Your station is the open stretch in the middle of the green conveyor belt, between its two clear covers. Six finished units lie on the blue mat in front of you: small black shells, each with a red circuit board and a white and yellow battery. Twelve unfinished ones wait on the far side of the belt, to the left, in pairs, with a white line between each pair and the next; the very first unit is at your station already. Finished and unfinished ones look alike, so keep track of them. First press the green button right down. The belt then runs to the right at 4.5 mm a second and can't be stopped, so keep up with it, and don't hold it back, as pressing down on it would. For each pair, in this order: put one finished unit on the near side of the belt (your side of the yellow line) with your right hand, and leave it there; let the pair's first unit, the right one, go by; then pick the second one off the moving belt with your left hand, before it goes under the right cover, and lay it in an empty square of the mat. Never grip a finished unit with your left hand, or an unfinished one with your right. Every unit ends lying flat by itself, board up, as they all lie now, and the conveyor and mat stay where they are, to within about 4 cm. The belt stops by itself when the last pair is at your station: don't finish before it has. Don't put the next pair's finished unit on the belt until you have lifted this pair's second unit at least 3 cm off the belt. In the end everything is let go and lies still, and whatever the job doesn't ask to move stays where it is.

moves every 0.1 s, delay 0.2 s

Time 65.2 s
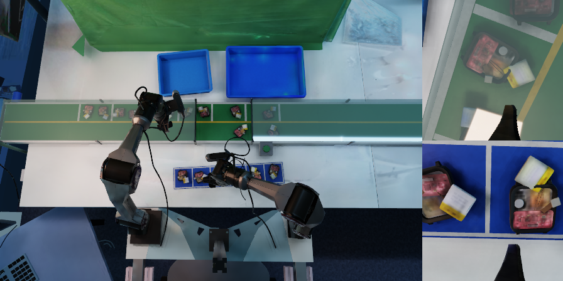C576 R512797278505600496600495509054 L454787343509600503536500407056

R495502501 L492496508
R495502501 L491496507
R496502501 L491496507
R497501500 L493496505
L495496503
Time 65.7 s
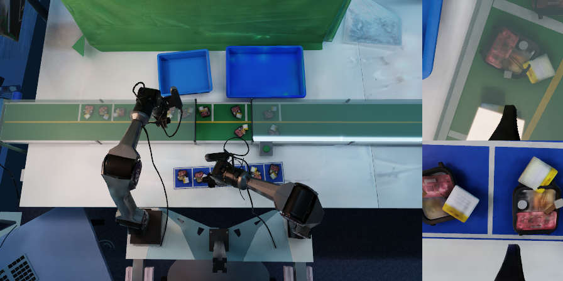C576 R511798278505600496599495509054 L452787346509600503536499407056

L496496501
L496496500
L496496501
L497497501
L498498500
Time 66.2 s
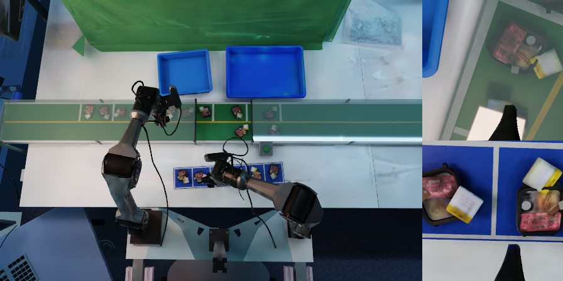C576 R511798278505600497599495509054 L451786347508600502536499407056

hold
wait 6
R497510505
R495520510500499500500
R495524509
R498523507
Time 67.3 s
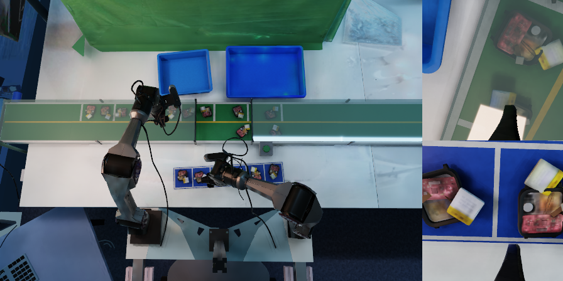C576 R510801279505600497599495509054 L451786347507600502536500407056

R501516504
R503513502
R505510501
R506508501
R506505501
